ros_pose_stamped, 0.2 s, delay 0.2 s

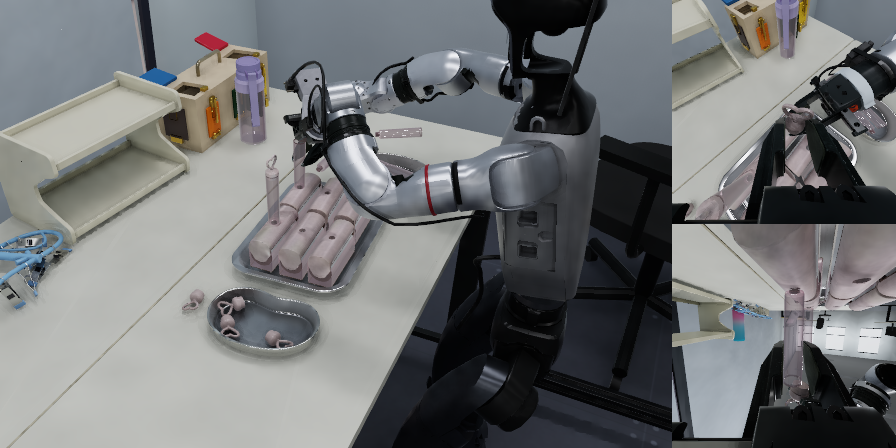R 399 -34 123, 28 87 -40, -95 30 -2, 20. L 389 -27 181, 58 -54 -61, -70 -71 -4, 21. Camera -73 907 735, 32 -75 -58, -92 -40 0
right_pose: {position: {x: 0.3989, y: -0.0338, z: 0.1226}, orientation: {x: -0.499, y: 0.670, z: 0.317, w: 0.448}}
right_gripper: {position: 0.0198}
left_pose: {position: {x: 0.3888, y: -0.0266, z: 0.1813}, orientation: {x: 0.827, y: -0.350, z: 0.414, w: 0.150}}
left_gripper: {position: 0.0207}

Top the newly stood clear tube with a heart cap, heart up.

right_pose: {position: {x: 0.3987, y: -0.0338, z: 0.1223}, orientation: {x: -0.499, y: 0.670, z: 0.317, w: 0.448}}
right_gripper: {position: 0.0088}
left_pose: {position: {x: 0.3922, y: -0.0251, z: 0.1867}, orientation: {x: 0.825, y: -0.345, z: 0.422, w: 0.151}}
left_gripper: {position: 0.0100}
